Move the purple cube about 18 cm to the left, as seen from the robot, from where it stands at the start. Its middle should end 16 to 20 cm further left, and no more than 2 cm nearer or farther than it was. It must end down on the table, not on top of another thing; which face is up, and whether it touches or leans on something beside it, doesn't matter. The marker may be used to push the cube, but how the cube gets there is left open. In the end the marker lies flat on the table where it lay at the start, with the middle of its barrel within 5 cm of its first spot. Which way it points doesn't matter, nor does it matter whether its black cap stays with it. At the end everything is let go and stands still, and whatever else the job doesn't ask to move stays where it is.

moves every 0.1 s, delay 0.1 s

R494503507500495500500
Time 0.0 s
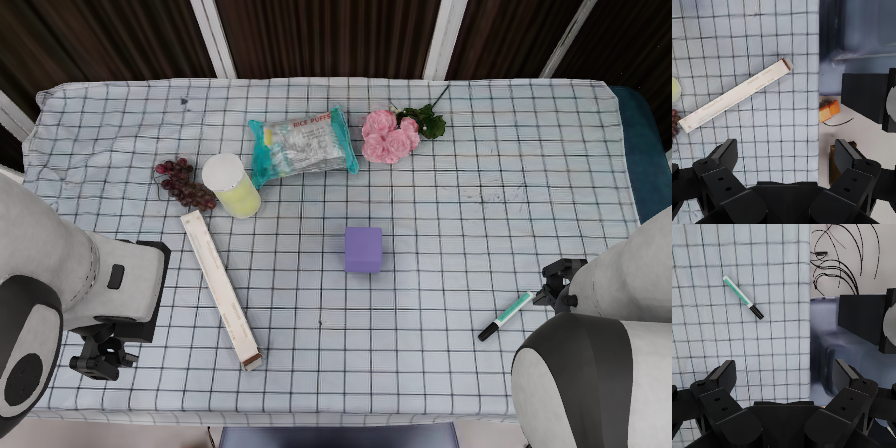C566 R560645277500600498496498400085e552558160 L436643284499600500494500400085e427558166

R487506513500490500500
R478511523500483500500
R471517531499479500500
R475517528498483500500
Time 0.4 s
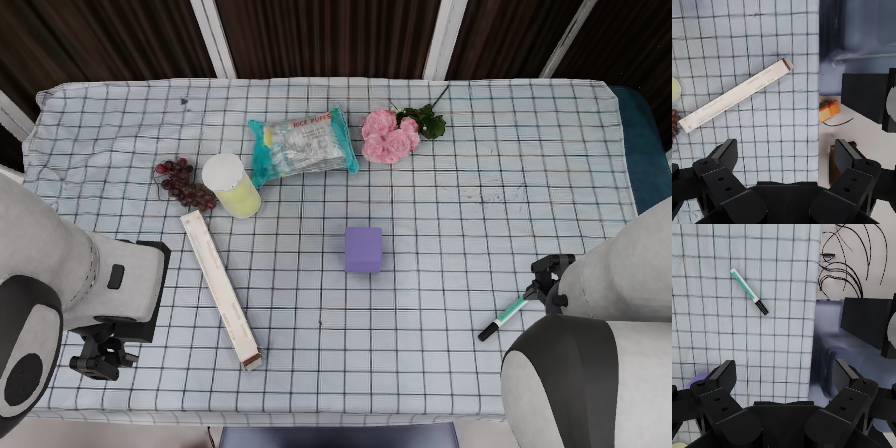C566 R557645279500600501505501400085e553557161 L436643284499600500494500400085e427558166

R474520531497482500500
R473521534497479500500
R478517529498483501500
R475519530498482501500
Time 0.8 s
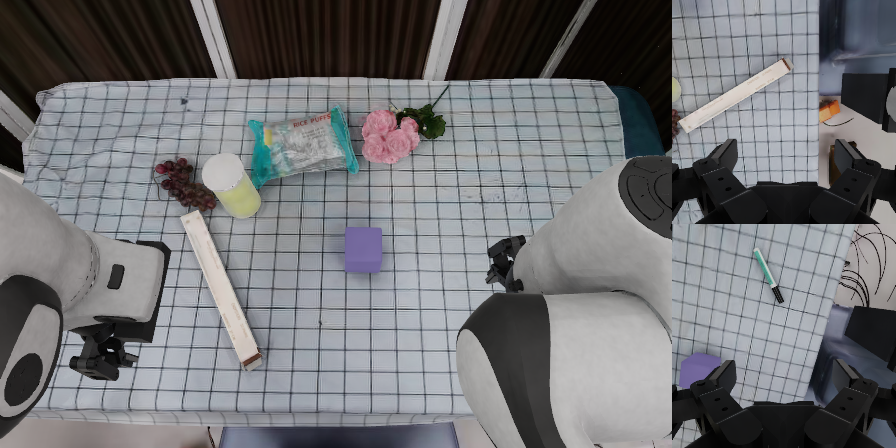C566 R548650287500600501527500404085e555554171 L436643284499600500494500400085e427558166

R473520532498480501500
R477517527498484501500
R474520529498482500500
R472522532498480500500
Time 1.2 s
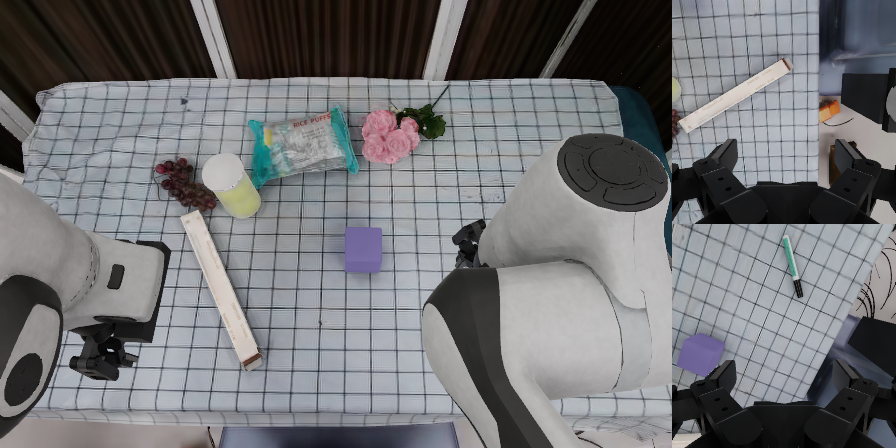C566 R543653293500600500541500409085e555552180 L436643284499600500494500400085e427558166

R477519527498483501500
R475522529498482501500
R473525532498480501500
R478521526498484501500
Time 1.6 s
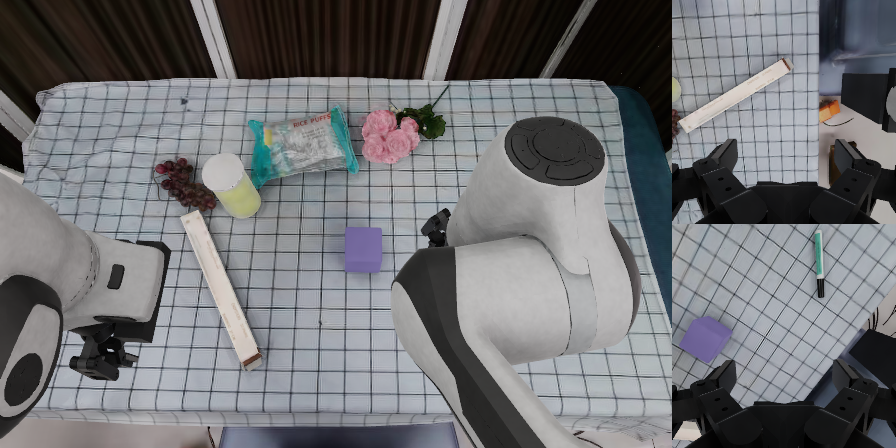C566 R537657300501600500557500418085e554551190 L436643284499600500494500400085e427558166

R475525528498482500500
R473527531498480500500
R477523526499483500500
R476526528499482500500
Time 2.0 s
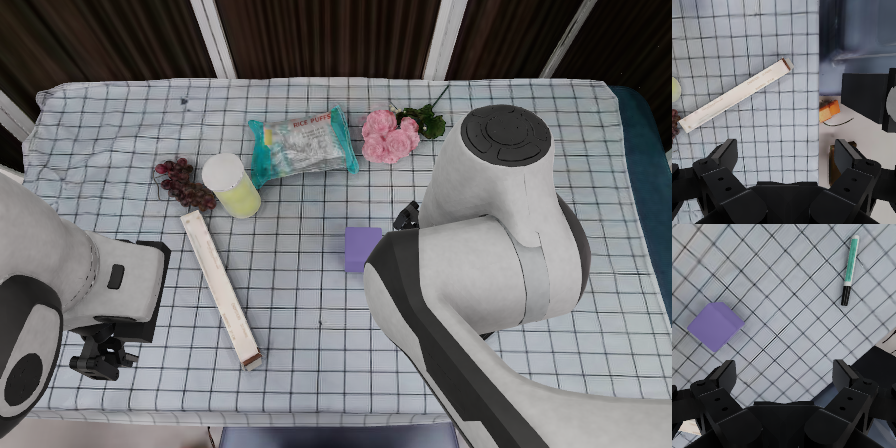C566 R530662307501600500571500430085e553551200 L436643284499600500494500400085e427558166

R475529530499480500500
R480524525499483500500
R478528527499482500500
R476531529499479500500
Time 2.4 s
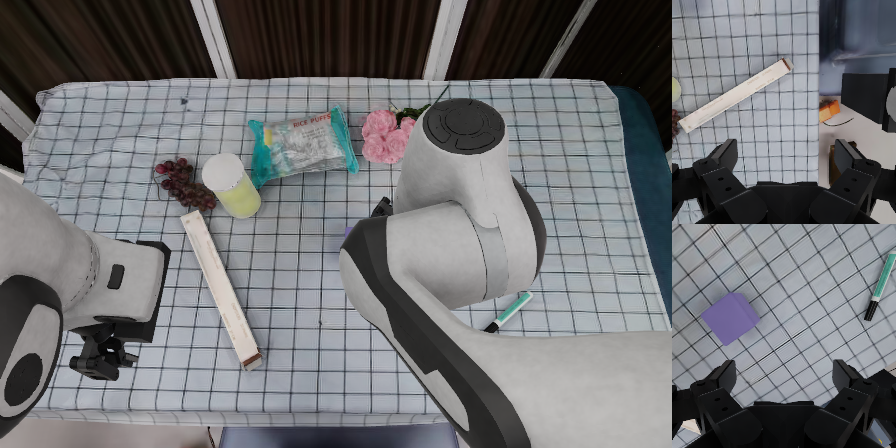C566 R524668313500600500582500443085e550552210 L436643284499600500494500400085e427558166

R480527524499483500500
R479531525499482500500
R478535527499480500500
R482529523500483500500
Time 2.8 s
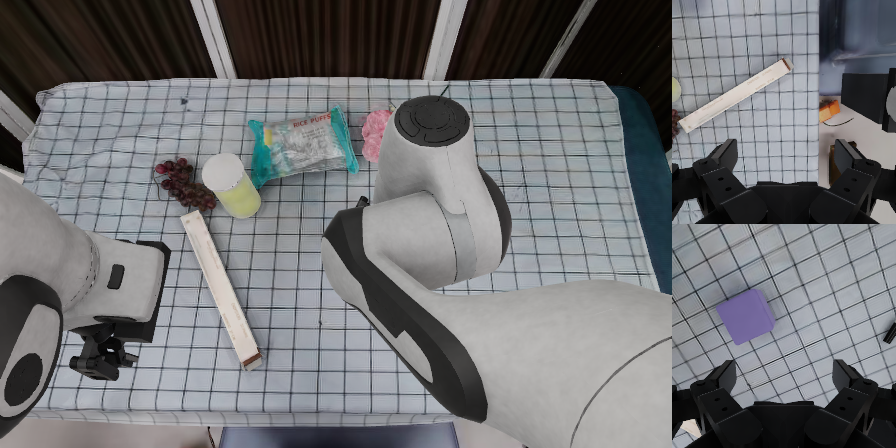C566 R519675319500600500591500459085e548555219 L436643284499600500494500400085e427558166

R482532523500483499500
R484532522500483499500
R485531521500483499500
R489524517500487499500
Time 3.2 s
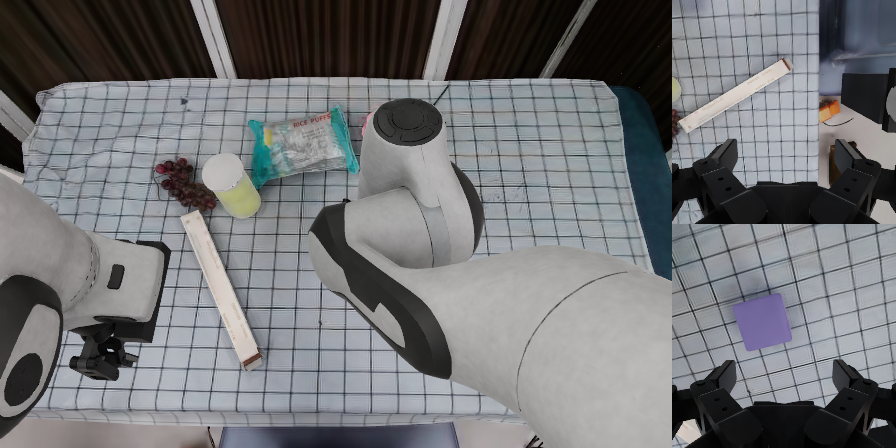C566 R514682324499600500597501475085e545558227 L436643284499600500494500400085e427558166

R491523515500489499500
R493520513500490498500
R494519512500490498500
R494518511500491499500
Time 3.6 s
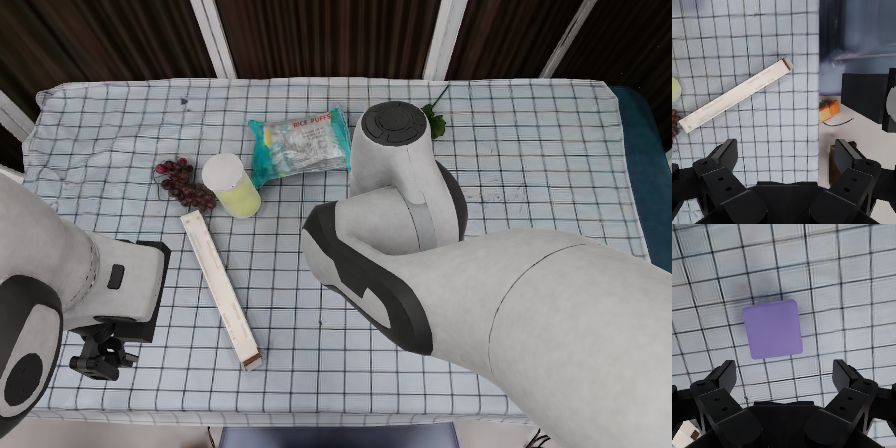C566 R511687327499600499599501485085e544561232 L436643284499600500494500400085e427558166

R494518511501492499500
R495517511501492499500
R495517510501493499500
R495517509500493499500
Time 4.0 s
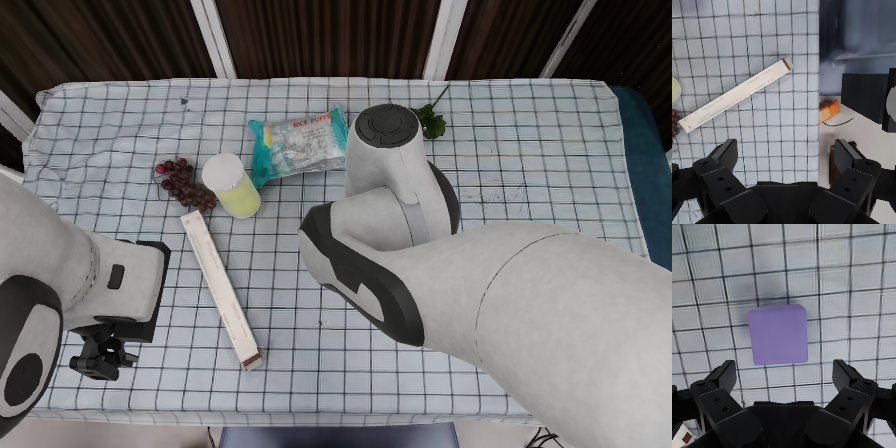C566 R510690328499600500600501491085e543562235 L436643284499600500494500400085e427558166

R496515509500494499500
R498512508500495499500
R499510507500496499500
R499508506501497499500
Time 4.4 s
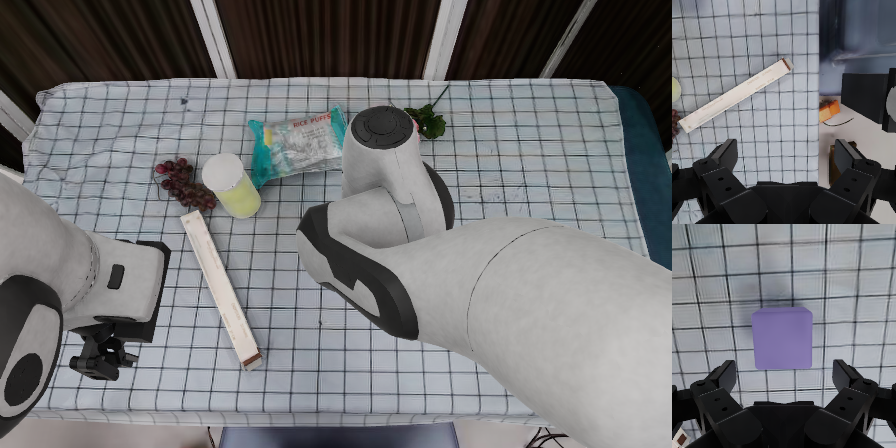C566 R509692329499600499600501495085e543563237 L436643284499600500494500400085e427558166

R500508506
R500508505
R500508505
R500508505
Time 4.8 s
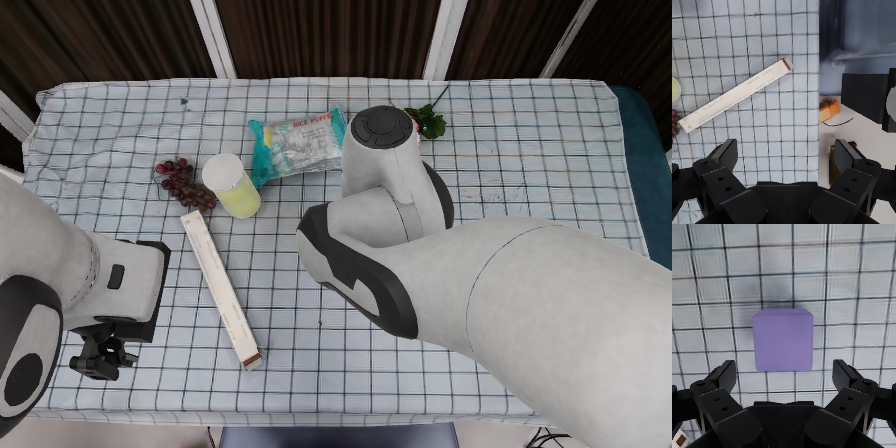C566 R509692329499600500600501495085e543564237 L436643284499600500494500400085e427558166

R500508504
R500508504
R500508504
R500508504
R500508504
R500508504
R500506504
R500503503
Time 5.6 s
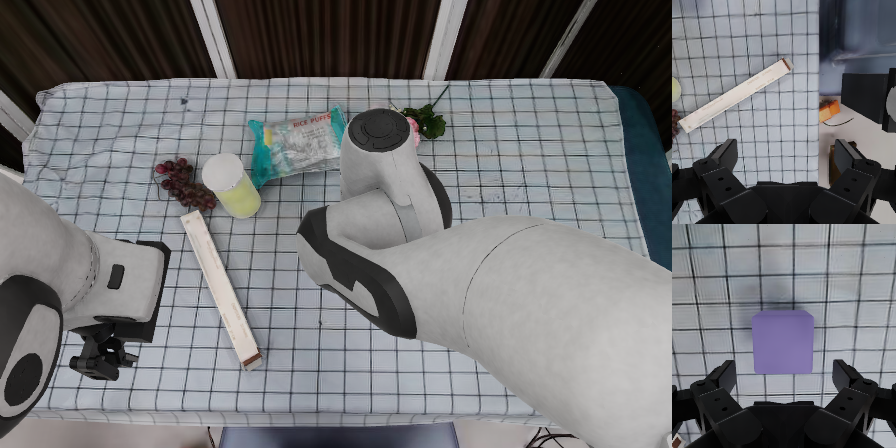C566 R509693330500600500600500497085e542564238 L436643284499600500494500400085e427558166

R500500503
R500499502
R501499502
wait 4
R500505503
R499510505
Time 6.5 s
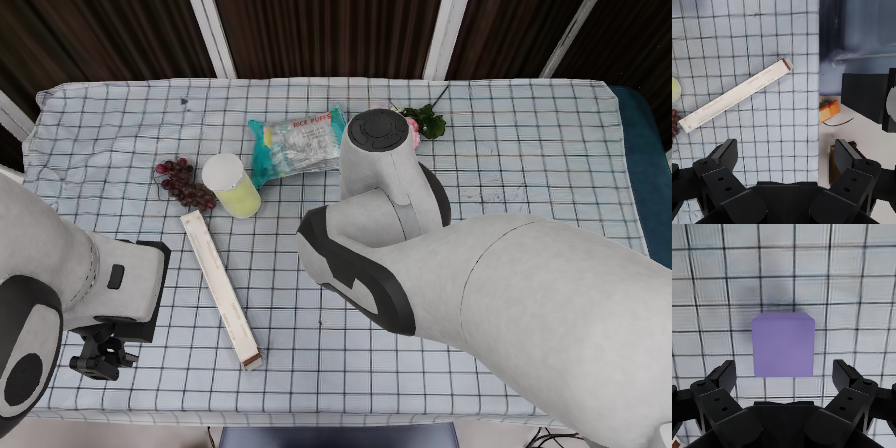C566 R509694330500600500600500497085e542565239 L436643284499600500494500400085e427558166

R499518507
R498524507
R498527506
R499527504
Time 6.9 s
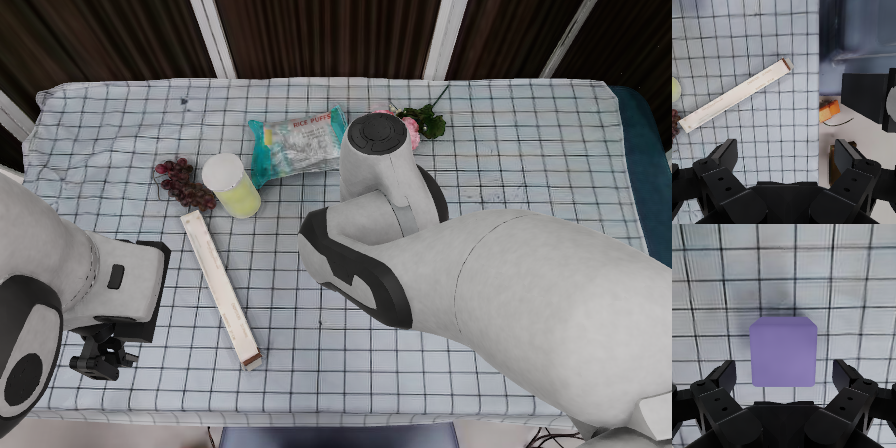C566 R509698332500600500600500498085e542567242 L436643284499600500494500400085e427558166

R499525503
R500522502
R500519502
R501518502
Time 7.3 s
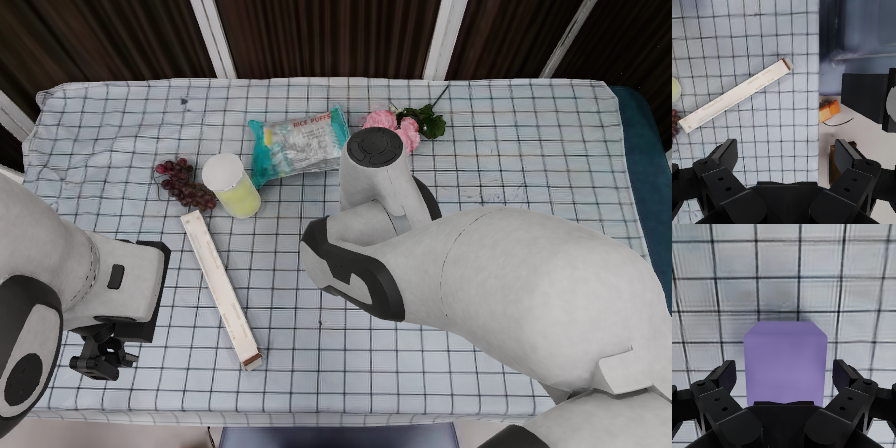C566 R508706332500600500600500498085e541571246 L436643284499600500494500400085e427558166

R501516502
R501514502
R501511503
R501508503
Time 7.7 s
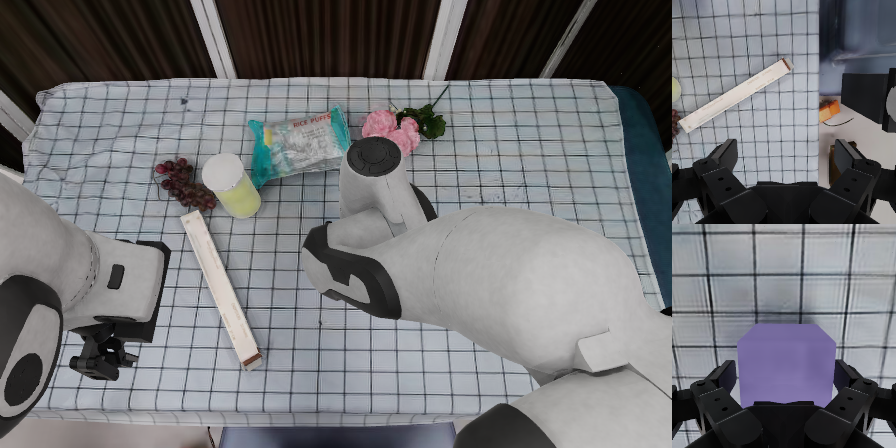C566 R508711332499600500600501499085e540573249 L436643284499600500494500400085e427558166

R502505503500502499460
R502503503500502499460
R502501502500502499460
R502501502500502499460
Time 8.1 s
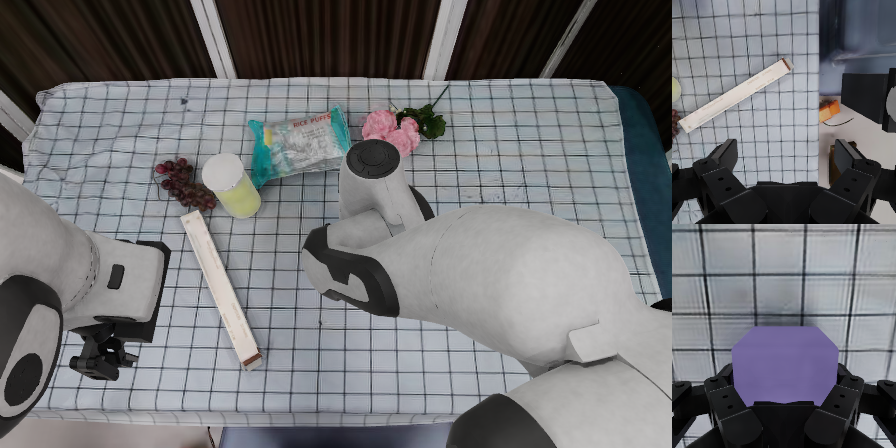C566 R508713332499600499600501499068e540574250 L436643284499600500494500400085e427558166

R502501501500502499460
R502501501500502499460
R502501501500502499460
R502501501
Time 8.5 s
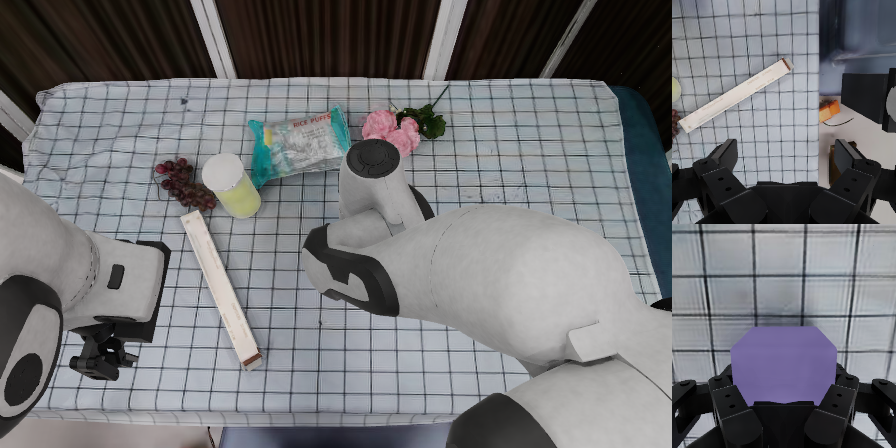C566 R508713332499600500600501499065e540574250 L436643284499600500494500400085e427558166

R502494501
R502487501
R502480500
R503474498
R503473496
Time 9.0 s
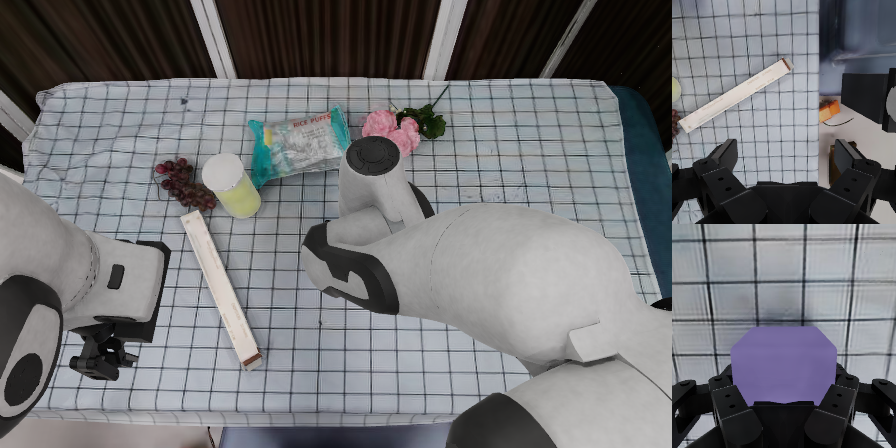C566 R508712334499600500600501498065e540574250 L436643284499600500494500400085e427558166

R504474494
R504477492
R503481491
R503485490
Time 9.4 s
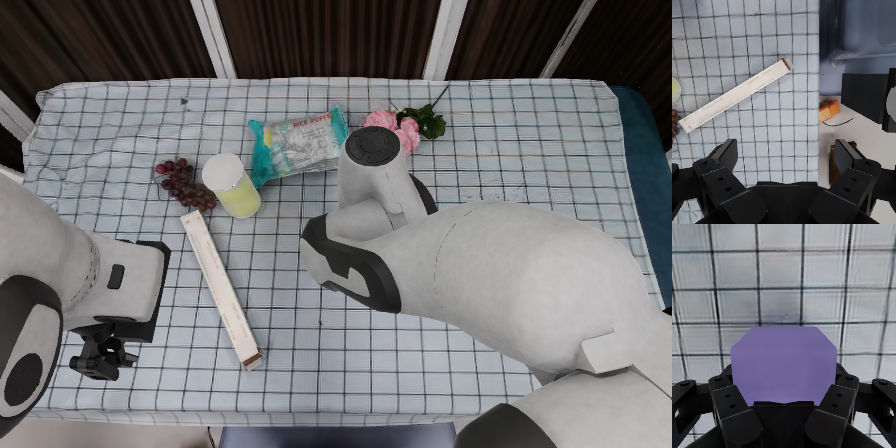C566 R508708335499600501600501498065e540573248 L436643284499600500494500400085e427558166

R503487490
R503488490
R503488490
R503488490
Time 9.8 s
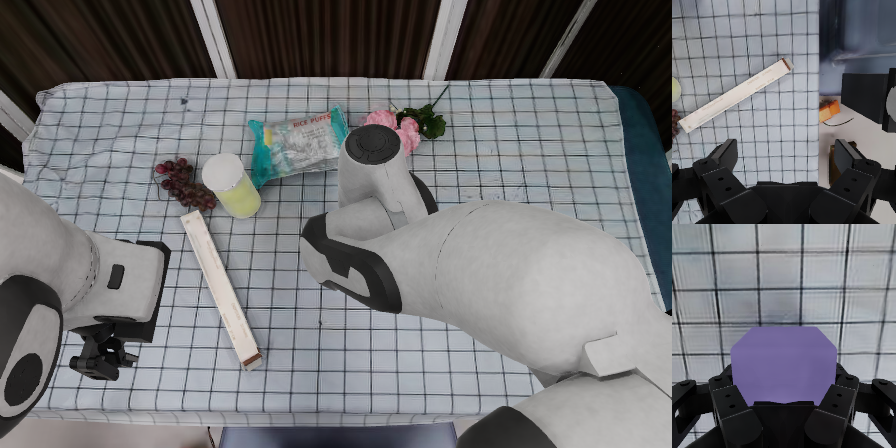C566 R508707335500600501600500498065e541572248 L436643284499600500494500400085e427558166

R502489491
R502492492
R501496493
R500499494
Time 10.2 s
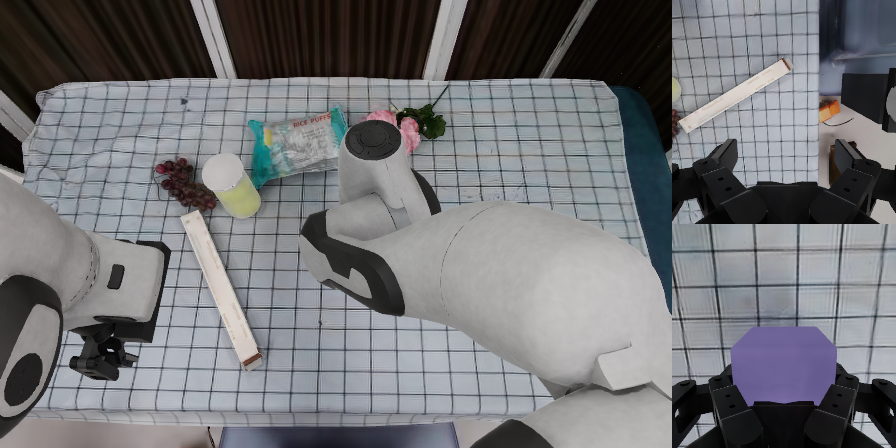C566 R509704334500600500600500497065e541571246 L436643284499600500494500400085e427558166

R500501495
R499501496
R499501498
hold
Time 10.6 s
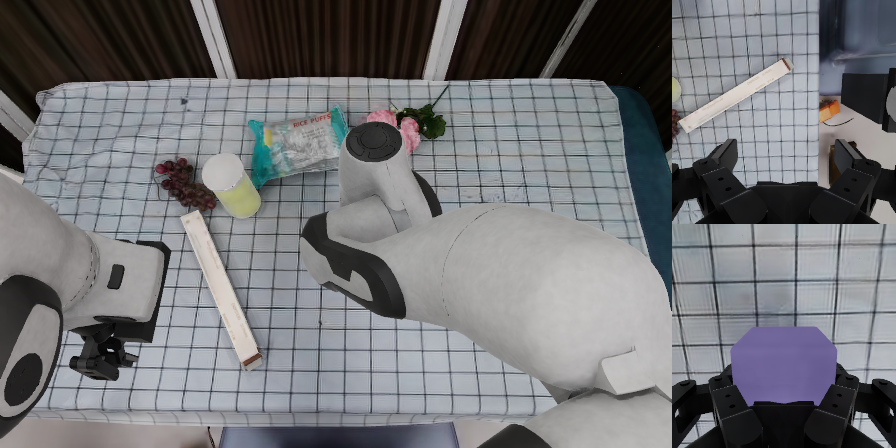C566 R509705333501600499600499497065e541570246 L436643284499600500494500400085e427558166

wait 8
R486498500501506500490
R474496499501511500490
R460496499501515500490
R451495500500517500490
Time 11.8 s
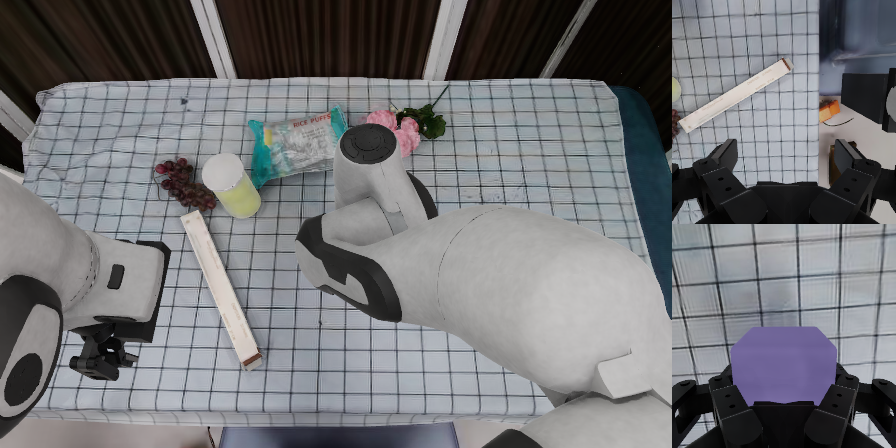C566 R506704332500600500600500490065e540570245 L436643284499600500494500400085e427558166

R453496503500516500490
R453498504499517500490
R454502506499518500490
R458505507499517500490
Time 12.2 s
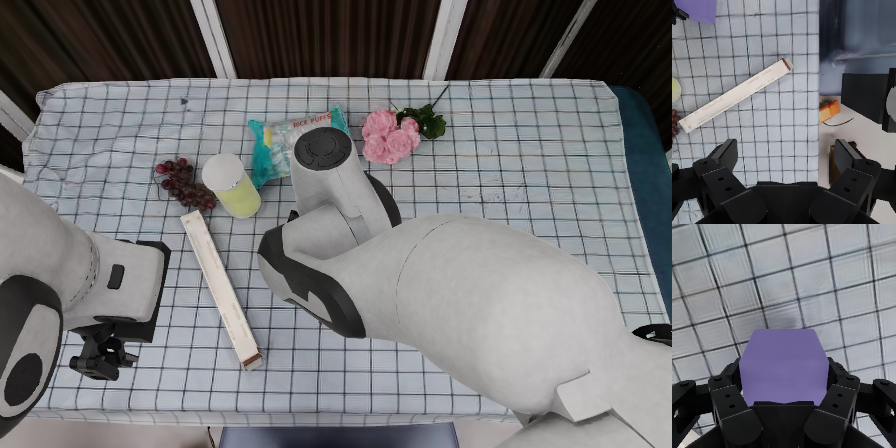C566 R491701330500600501596501473064e535570244 L436643284499600500494500400085e427558166

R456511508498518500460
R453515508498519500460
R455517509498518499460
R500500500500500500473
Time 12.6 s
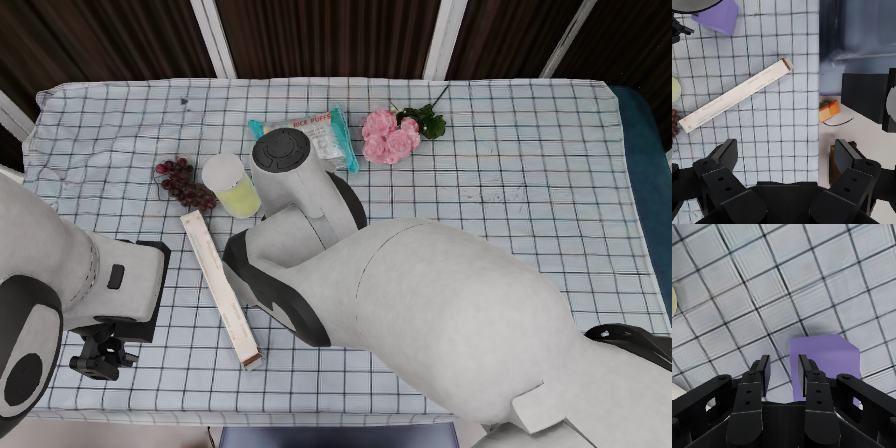C566 R479700329500600502590501455019e531571243 L436643284499600500494500400085e427558166

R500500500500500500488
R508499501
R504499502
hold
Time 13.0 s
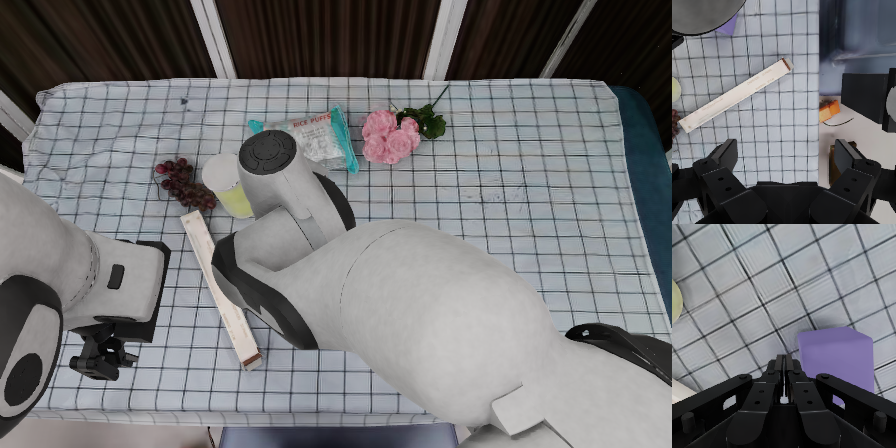C566 R477700329500600502588501453001e529572244 L436643284499600500494500400085e427558166

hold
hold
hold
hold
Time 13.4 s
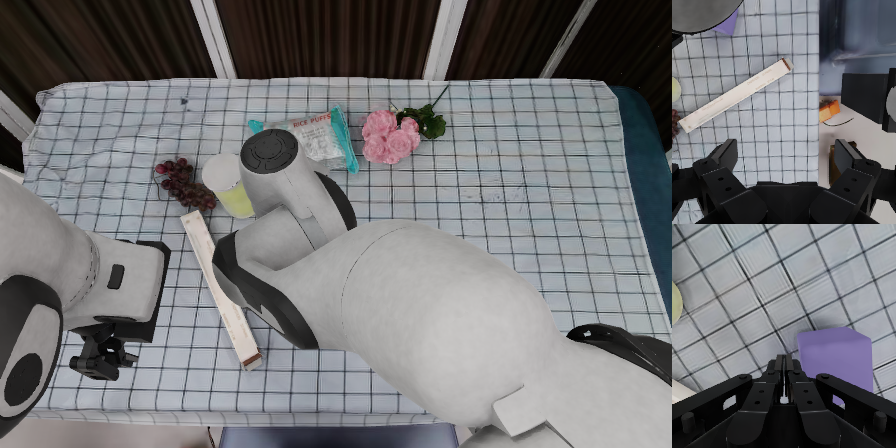C566 R478700329500600502588501452001e529572243 L436643284499600500494500400085e427558166

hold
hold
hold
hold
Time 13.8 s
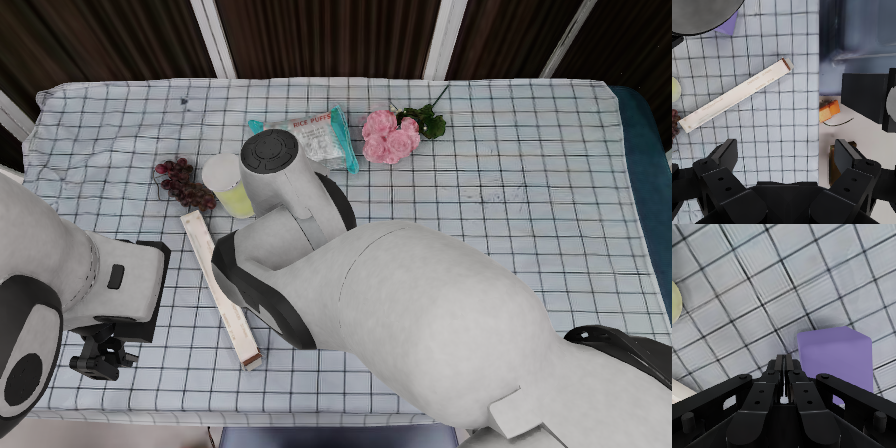C566 R477700329500600502588501453001e529572243 L436643284499600500494500400085e427558166

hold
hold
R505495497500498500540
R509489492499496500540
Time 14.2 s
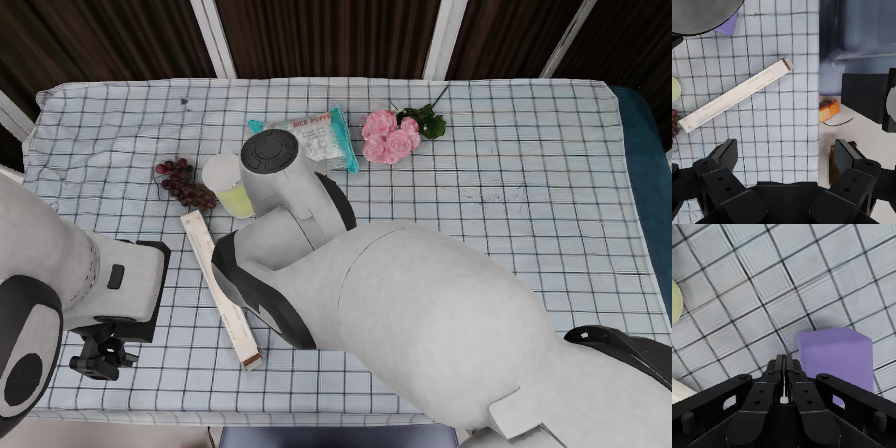C566 R477700329500600502589501454002e529572243 L436643284499600500494500400085e427558166

R516485486499494500540
R520483483499494500540
R521483481499495500540
R520486482499495500540
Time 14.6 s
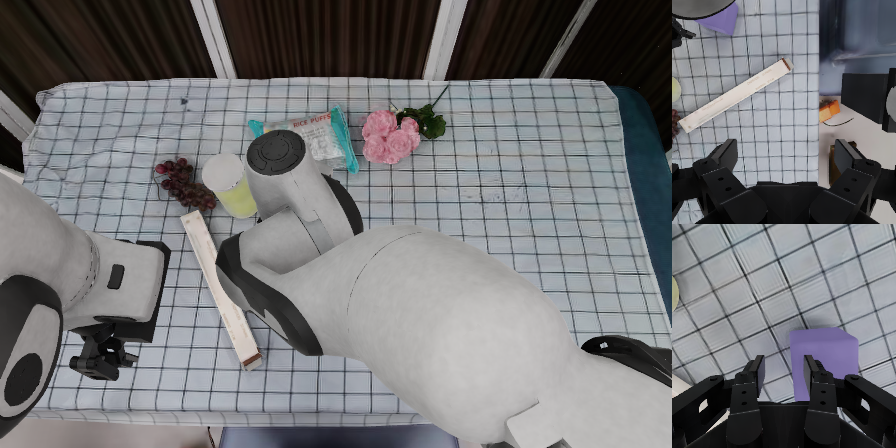C566 R481697326500600501591501459047e531569240 L436643284499600501494500400085e427558166

R516490483499496500538
R513493486499497500526
R510495488499497501515
R508496490
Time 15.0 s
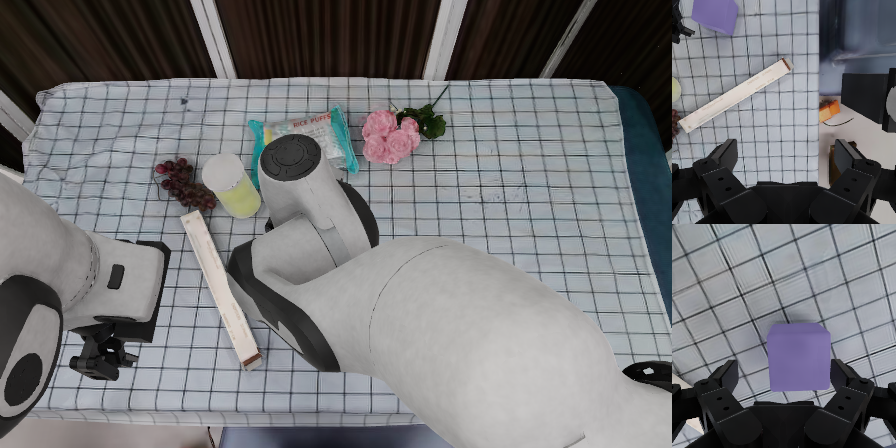C566 R485695323500600501593500462083e533566237 L436643284499600501494500400085e427558166

R508496491499498501500
R507496491
R506495492499498501500
R504495494
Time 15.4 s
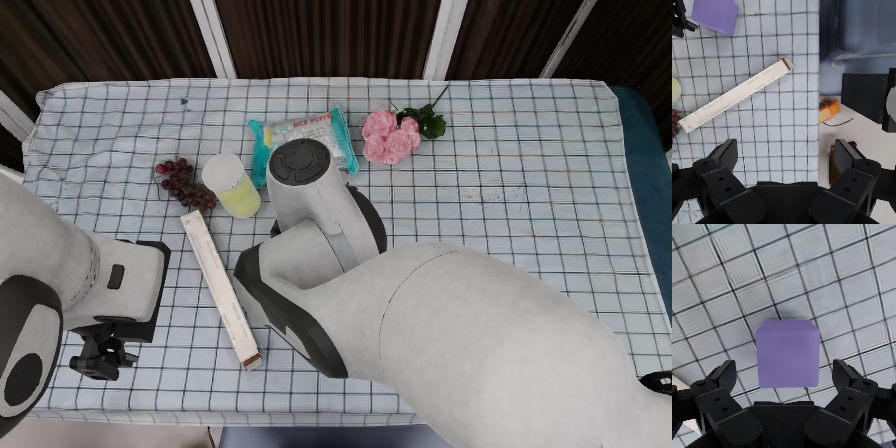C566 R488695320500600500593500464085e534565236 L436643284499600501494500400085e427558166

R502495495
R501496496
R500496497
R500496497
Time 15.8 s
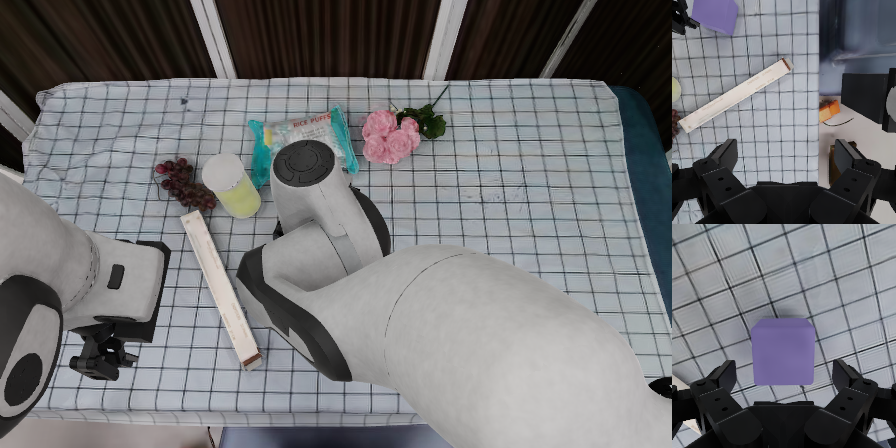C566 R488695320500600500594500465085e535564235 L436643284499600501494500400085e427558166

R500496498
R500496498
R500496498
R500496498
R500496498
R500496498
R501497498
hold
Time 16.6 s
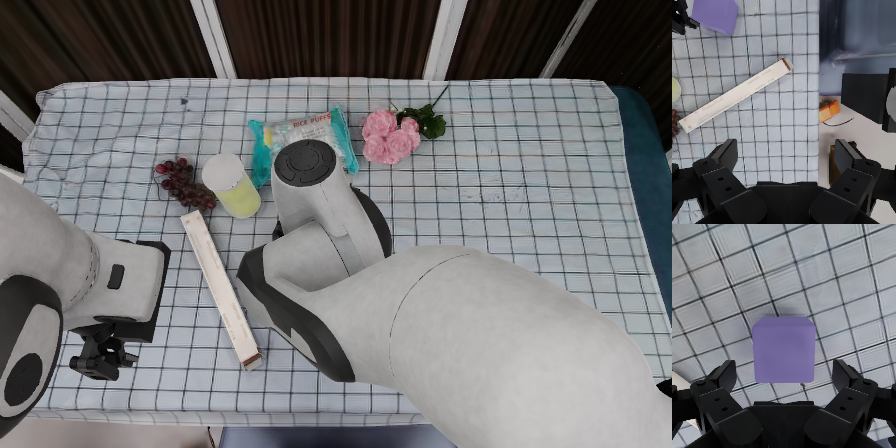C566 R488694320499600500594501465085e535564235 L436643284499600501494500400085e427558166

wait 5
R498506502
R497512504
R496519505
R495527507
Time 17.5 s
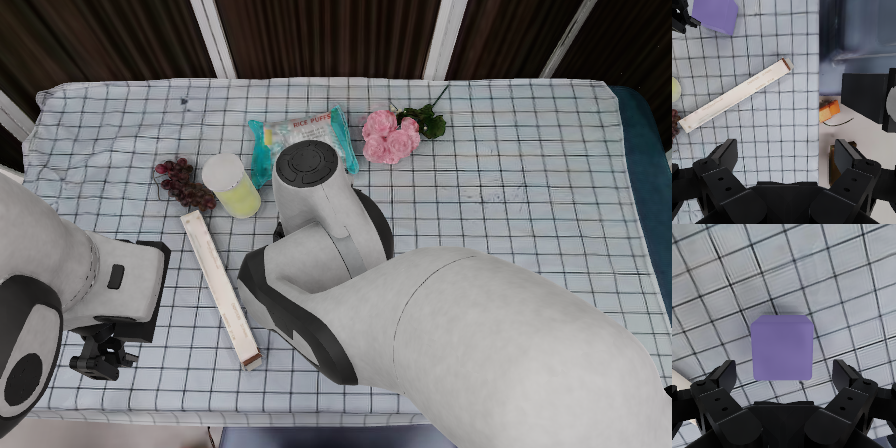C566 R488694319499600499594501465085e536564235 L436643284499600501494500400085e427558166

R495533507
R496537507
R496536507
R496534507
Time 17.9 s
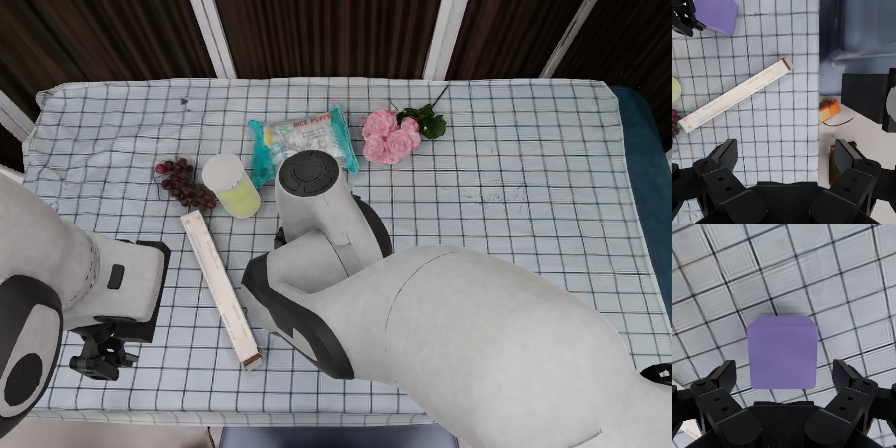C566 R488700319498600499594501465085e535566238 L436643284499600501494500400085e427558166

R497531508
R497529509
R497526509
R497524510
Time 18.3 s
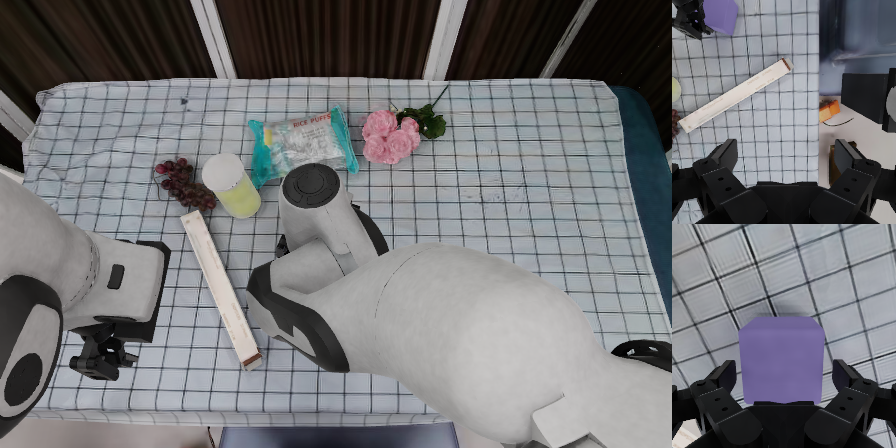C566 R488707318498600499594501465085e533569241 L436643284499600501494500400085e427558166

R498521510
R498519511
R498516511501499498460
R498515511501499498460
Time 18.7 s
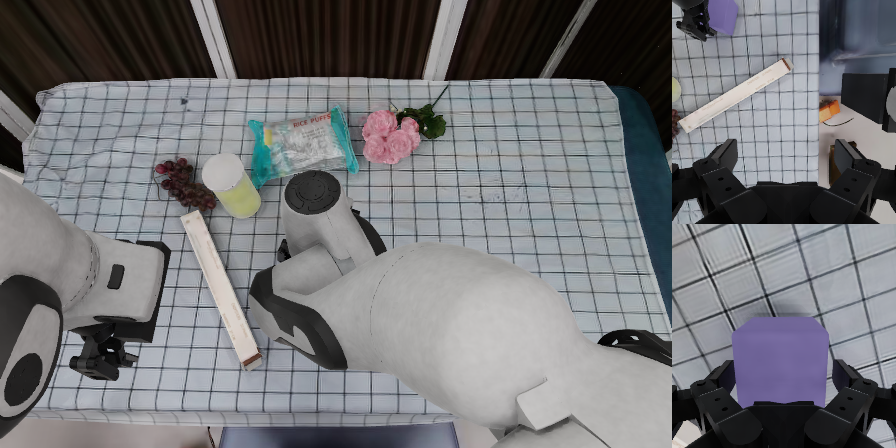C566 R488710318498600498594502465085e533570243 L436643284499600501494500400085e427558166

R498513512501499498460
R498512512502499498460
R498512512502499498460
R498512512501499498460
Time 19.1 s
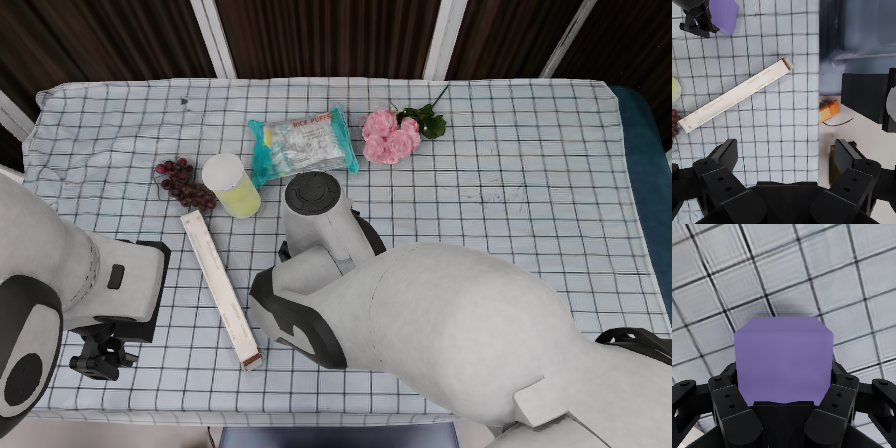C566 R488711318498600498594502465066e532570243 L436643284499600501494500400085e427558166

R498512511501499498460
R498512511
R498505511
R498498511
R498491511
R499485509
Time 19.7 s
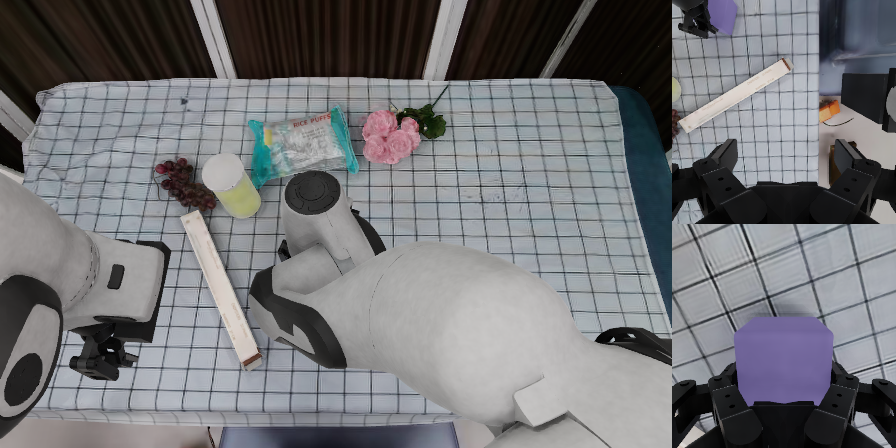C566 R487710319497600499594502465066e532570243 L436643284499600501494500400085e427558166

R500485507
R501485504500499497490
R502488503500499497490
R502492502500499497490
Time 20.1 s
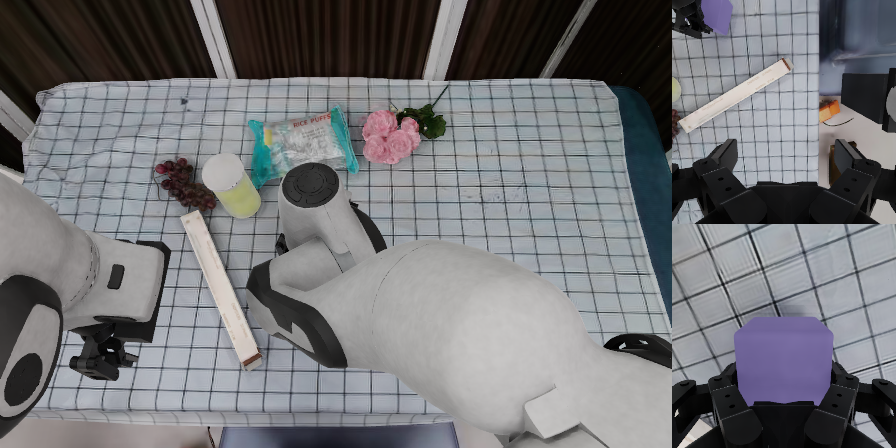C566 R487706320497600500594503465066e533569242 L436643284499600501494500400085e427558166

R502496502499499497490
R502498501499499497490
R502499501499499497490
R501499502
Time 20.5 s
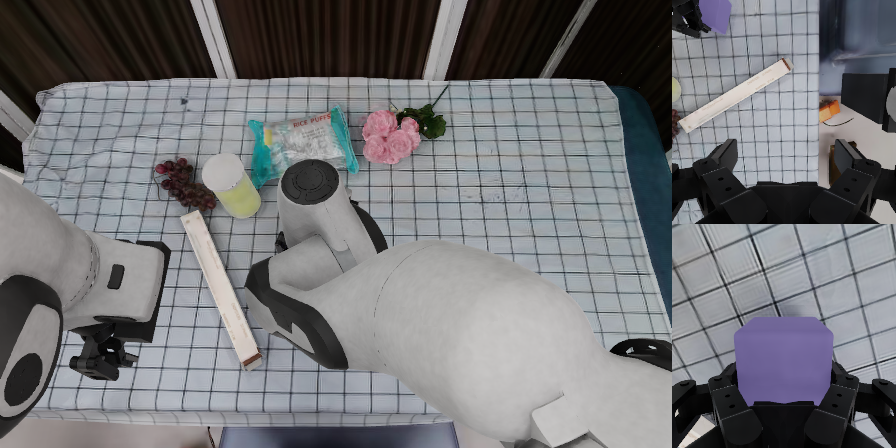C566 R487705320497600500594503465066e533569241 L436643284499600501494500400085e427558166

R501499502
R501499502
R501499502
R501499502
R501499503
R500499503
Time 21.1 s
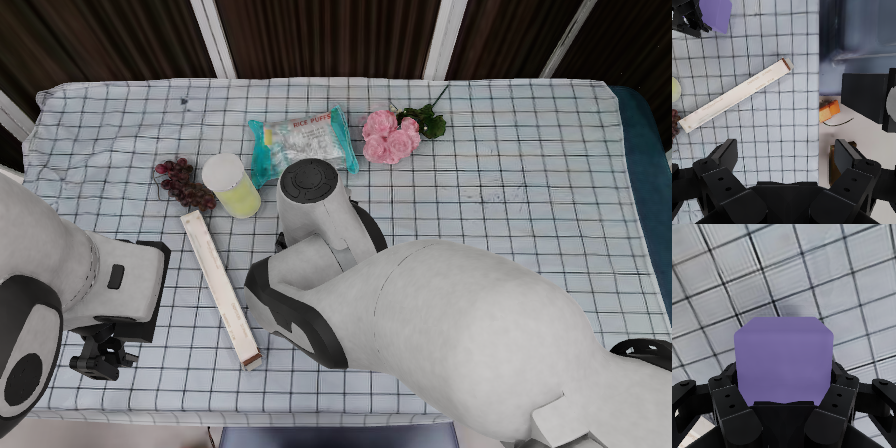C566 R487705320498600499594502466066e533569241 L436643284499600501494500400085e427558166

R500500503
hold
R500502501
R500503500
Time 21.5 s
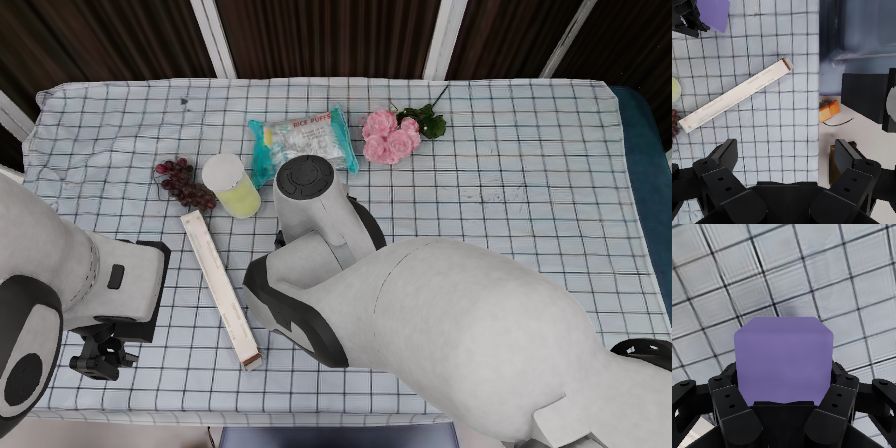C566 R487704321499600499594500467066e533569241 L436643284499600501494500400085e427558166

R500503500
R491501503500503500490
R483499506500505500490
R470497511500509500490
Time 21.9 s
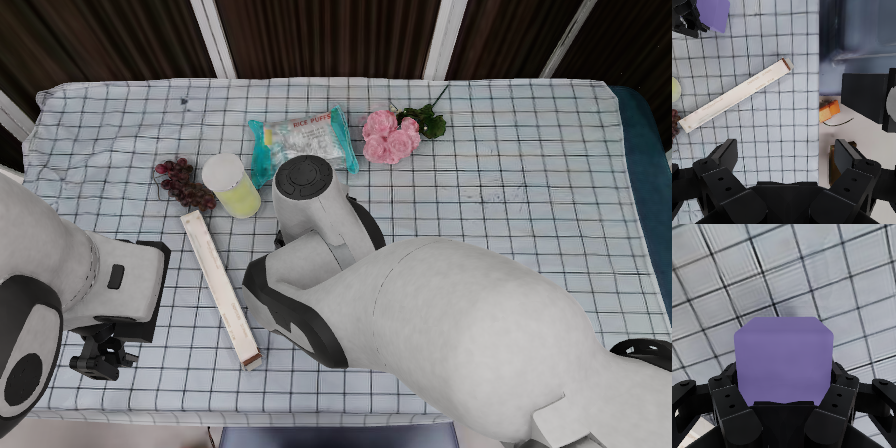C566 R487704321500600499594500465066e533569241 L436643284499600501494500400085e427558166

R460497515500511500490
R467501514500509500490
R464506517500509500490
R465509519500510500490
